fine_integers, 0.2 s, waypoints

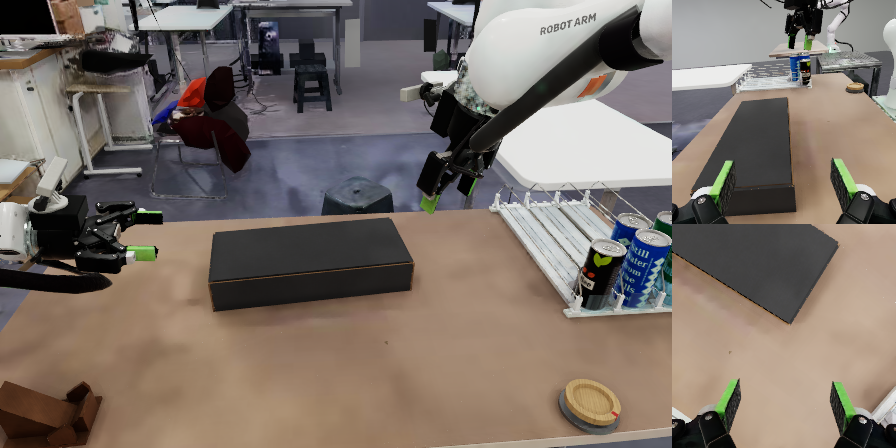R 486 -169 213, 20 15 -97, 58 -81 -1, 84. L 501 277 163, 11 -99 -12, -99 -10 -9, 84. Camera -149 53 564, 85 -7 -52, -8 -100 0
48613,-16943,21339,-28933,-9228,-3658,8440,50110,27714,16338,13379,-13164,12852,8440

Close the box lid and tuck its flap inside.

done
